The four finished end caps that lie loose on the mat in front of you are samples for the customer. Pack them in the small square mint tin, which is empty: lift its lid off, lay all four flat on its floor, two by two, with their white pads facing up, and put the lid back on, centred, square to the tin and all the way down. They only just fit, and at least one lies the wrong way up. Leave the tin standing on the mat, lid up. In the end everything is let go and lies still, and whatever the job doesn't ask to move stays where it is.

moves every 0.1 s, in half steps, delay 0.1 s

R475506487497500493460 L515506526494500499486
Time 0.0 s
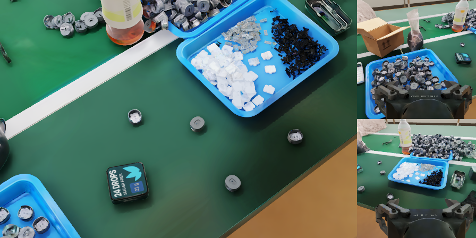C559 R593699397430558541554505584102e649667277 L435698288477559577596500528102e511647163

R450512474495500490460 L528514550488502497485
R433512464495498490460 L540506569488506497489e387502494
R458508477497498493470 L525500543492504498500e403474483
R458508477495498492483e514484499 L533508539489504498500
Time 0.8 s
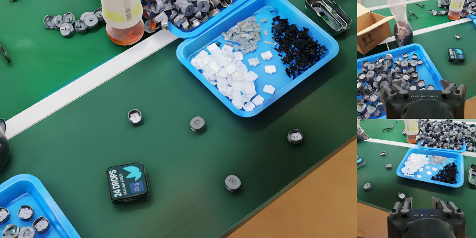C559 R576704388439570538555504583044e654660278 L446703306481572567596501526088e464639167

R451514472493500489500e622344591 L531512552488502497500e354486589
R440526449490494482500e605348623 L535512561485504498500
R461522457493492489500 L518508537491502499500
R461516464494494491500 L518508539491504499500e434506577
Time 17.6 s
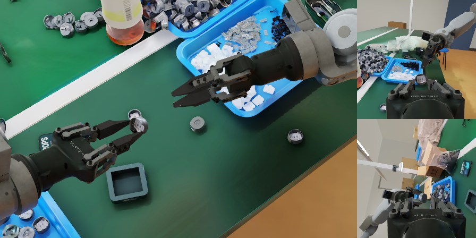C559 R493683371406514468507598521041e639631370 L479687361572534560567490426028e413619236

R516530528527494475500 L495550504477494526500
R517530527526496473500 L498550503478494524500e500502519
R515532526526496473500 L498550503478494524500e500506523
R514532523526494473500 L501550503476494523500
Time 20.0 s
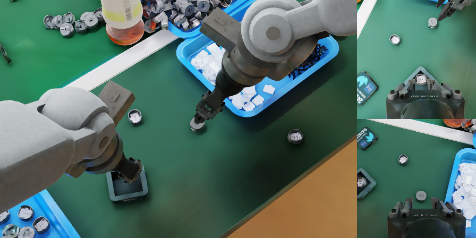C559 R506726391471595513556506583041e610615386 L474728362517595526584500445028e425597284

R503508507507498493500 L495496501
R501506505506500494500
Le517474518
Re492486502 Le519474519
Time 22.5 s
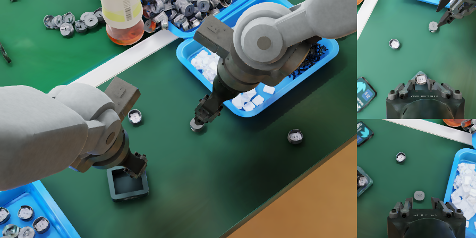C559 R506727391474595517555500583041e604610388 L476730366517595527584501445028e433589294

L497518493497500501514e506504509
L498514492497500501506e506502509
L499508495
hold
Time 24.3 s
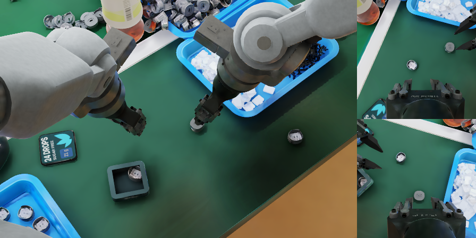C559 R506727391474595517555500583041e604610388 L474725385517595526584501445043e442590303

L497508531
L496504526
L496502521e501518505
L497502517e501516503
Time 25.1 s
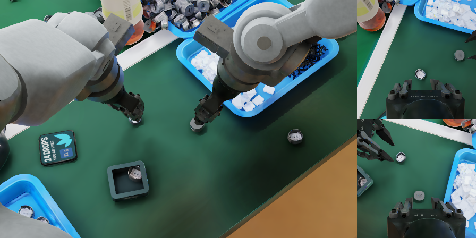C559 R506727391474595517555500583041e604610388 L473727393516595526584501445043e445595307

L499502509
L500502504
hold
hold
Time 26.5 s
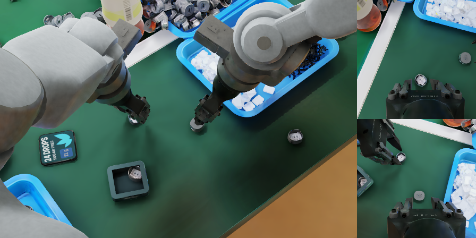C559 R506727391474595517555500583041e604610388 L475734396517595526583501444040e447602310

L496498502500498500484
L497500501500500500494
L499500502500500500494
L499500502500500500494
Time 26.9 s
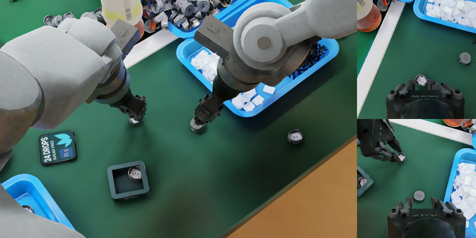C559 R506727391474595517555500583041e604610388 L475734396517595526583500444028e447603310

L500484500500500500504
L501468498
L495464474
L490470444
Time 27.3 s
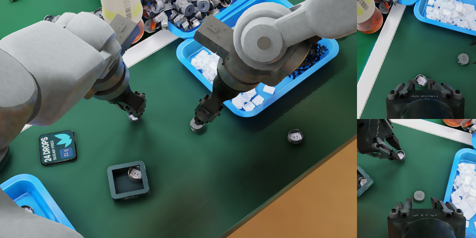C559 R506727391474595517555500583041e604610388 L474730396517595526583501445028e446600308

L491478427
L501486452
L500494451
L494496438
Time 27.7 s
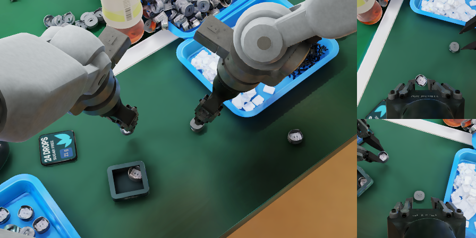C559 R506727391474595517555500583041e604610388 L472726385517595526583501445028e439593301

L487496429
L499498452
L500502462
L497506463e497480489
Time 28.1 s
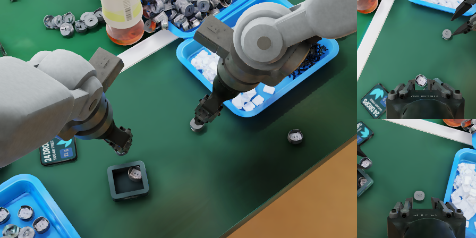C559 R506727391474595517555500583041e604610388 L470726374517595526583500445028e434590295

L492508463e498480492
L494506471
L497504477
L497502482
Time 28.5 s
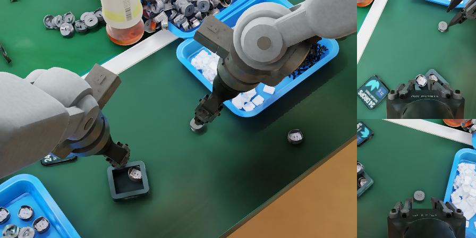C559 R506727391474595517555500583041e604610388 L469727368517595526583500445028e433587293

L499502486
L498500487e506486501
L496502488e506484501
L497502489
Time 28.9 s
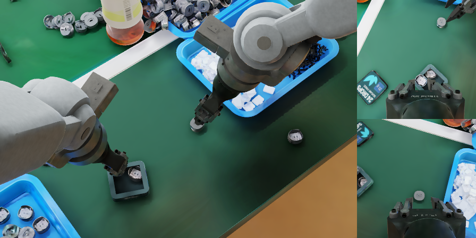C559 R506727391474595517555500583041e604610388 L468728365517595526583500445028e432586292

L500502488
L500500493
L498498496
hold
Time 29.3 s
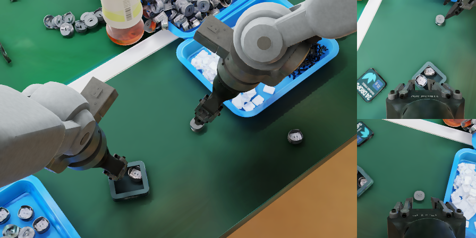C559 R506727391474595517555500583041e604610388 L468728364517595526583500445028e432585292

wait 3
L502500504
L505500510
L505502508
Re486476503 L502506504
Re482470503 L502508501
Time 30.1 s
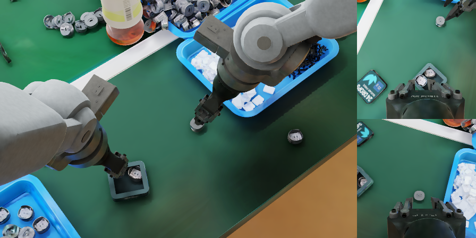C559 R506727391474595517555500583041e603610388 L468728365517595526583500444028e433585292

R502498504 L502508501
R493518500 L502510501
R479536499 L502510501
R486538496e460502504 L502512501
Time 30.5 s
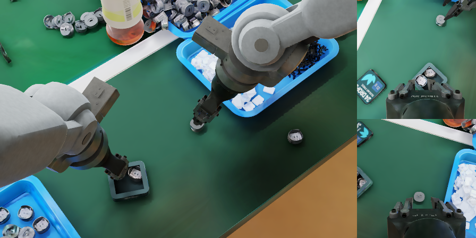C559 R505729392474595518555499583041e601608389 L468730365517595526583500445028e433587293

R496528500e473492502 L500514500
R503516502 L500514500
R501508503 L499510502
R502506501500500500479 L501506503500500500514
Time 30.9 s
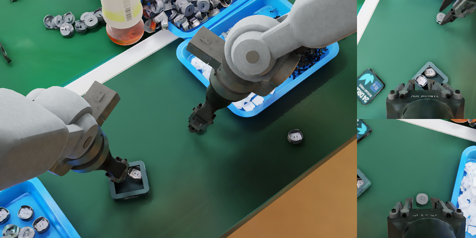C559 R503734391474595517555500583041e596609389 L468732364517595526583500445028e433588293

R502506501500500500479 L502504501500500500506
R502502501500500500485
R501502498500500500493
R501502498500500500493
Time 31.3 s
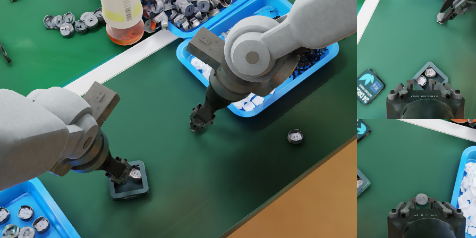C559 R503734392474595517555500583028e596609389 L468732365517595526583500445034e433588293

R501502498500500500493
hold
R503486499 L500486500
R503470499 L500472500
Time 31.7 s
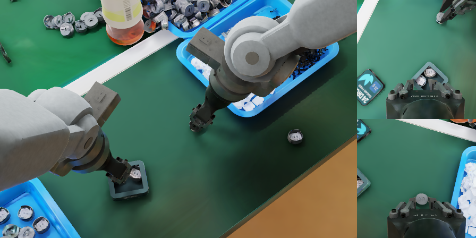C559 R503734391474595517555500583028e596608389 L469732365517595526583500445034e432588293

R495454497488502512490 L503452499512502488509
R489446491478504524490e564472492 L507442497521506478509
R492444498476506528490e573478488 L503444488523506474507
R493444493476506528490 L510444492523508474500
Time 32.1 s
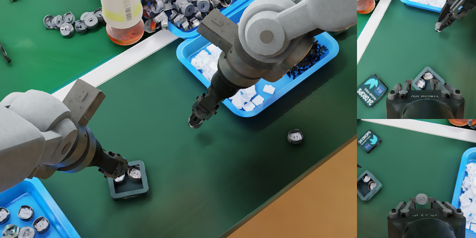C559 R502726389464593507556515582028e604605388 L469722365527590535581498442041e427585284

R493444493476506528490 L508442491523508474500
R491444492476506528490 L507440493523508474500e460520417
R491446492476506528490 L505442491523506474500e461530418
R491446492476506528490 L510442495524506472500
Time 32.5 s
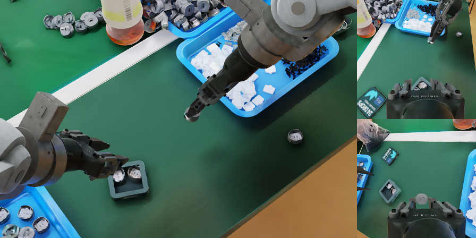C559 R500715386446584492553541574028e618604384 L470710364546575547577494436043e419587268

R490450489476506528490 L514444492524508472500
R489452487475506529490 L510446492524506472500
R488454485473508528490 L505446491523506474500
R489456487474508527490 L505446491525506475500
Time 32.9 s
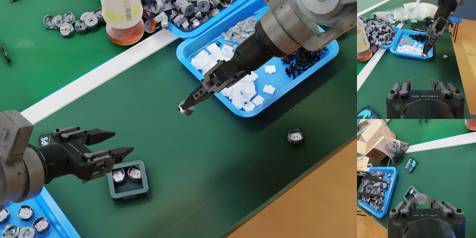C559 R498704382430568479544565563028e627607381 L474698363562555556571490431043e415593256

R486456484476506528490 L507444493525506475500e488544455
R487458483476506528490 L509446489523506474500e490548459
R486458480474506527490 L508444491526506473500
R486458480474506527490 L508446491525506475500
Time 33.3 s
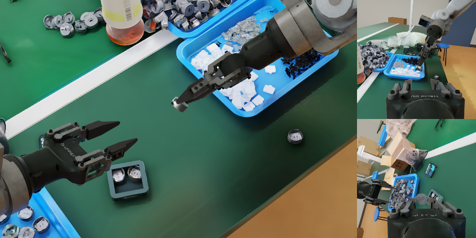C559 R495694377417548471531583547028e631610379 L477686361574531560565490425043e412601249

R485460479474506527490 L509448489523506474500
R484462476474506527490 L509446489523506474500e498554480
R483462473476506528490 L507448488523506474500e500562477
R483462471476506528490 L506444490526506473500
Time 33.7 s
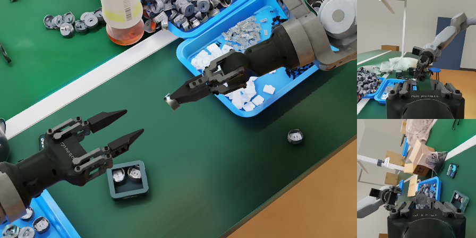C559 R492685373408524468514595529028e631615378 L480674358581505559559491420043e412609246

R483462471474504527490 L503470495516504486500
R481462470474504527490 Le502524485
R489480484486502515490 Le501522479
R492484483487502513490 L495498501
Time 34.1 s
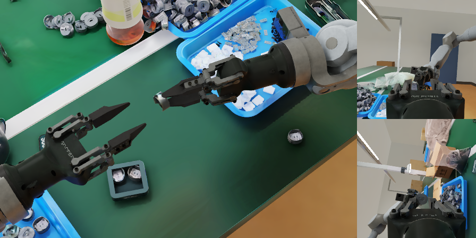C559 R488677367405501469497599512028e629620379 L481669357582493557556494418043e412617244

R488472485484504518490 L497498501
R487478478483502516490e492534498
R493486489492502509490e499524495 Le502518482
R494486494493502507490 Le504522479
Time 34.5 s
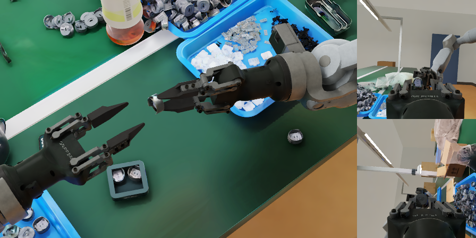C559 R487673364405488471487599502028e627625379 L480669357582493557556494418043e412618243

R493484493492502509490
R493486489492500509490
R494490491493500507490
R493490496494502506490
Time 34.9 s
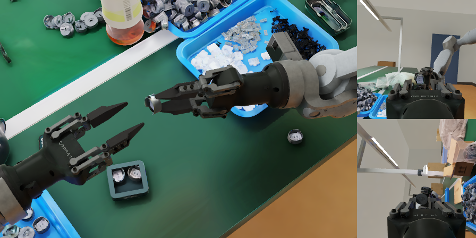C559 R486671362406481473481598497028e626628379 L480669357582493557557494418043e413620241

R496490495496502507490 Le503520483
R497488493495502509490 Le504522482
R494490494494502506490
R495494497
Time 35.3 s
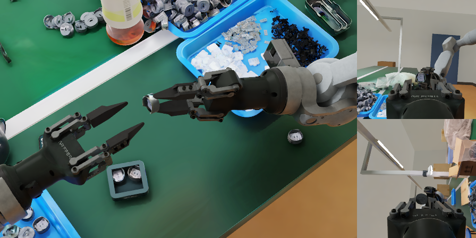C559 R485669361406476475477597493028e624630379 L480669357582493557557494418043e413623240

R498496499
hold
hold
hold
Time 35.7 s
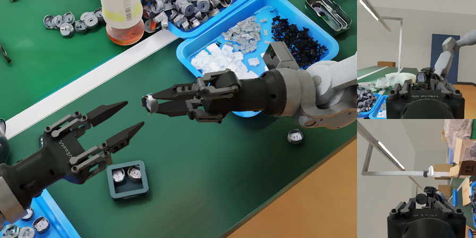C559 R485669361406475475476597492028e624630379 L480669357582493557557494418043e413623239

hold
hold
L510496506
L521490515
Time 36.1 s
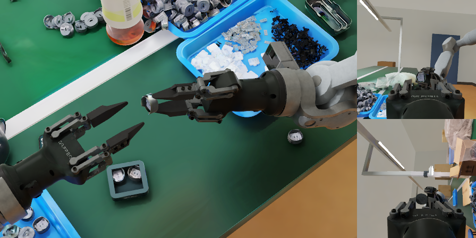C559 R485669361406475475476597493028e624630379 L480669357582493557557494418043e413623239

L526492516
L522496514e502516504
L514502508e504520498
L509500508
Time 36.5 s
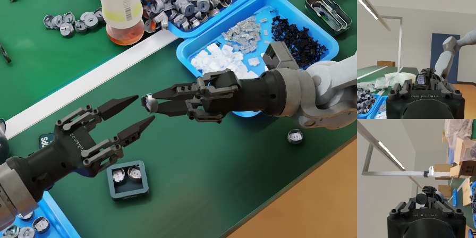C559 R485669361406475475476597493028e624630379 L484668360582493557557494418043e413624240

L506500506500500500478
L505498503500500500478
L502500501500500500485
hold
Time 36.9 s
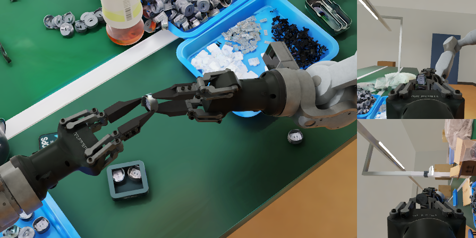C559 R485669361406475475476597493028e624630379 L485668360582493557557494418026e414626240

hold
hold
R500500500500500500515 L502500501500500500506
R500500500500500500515
R500500500500500500512
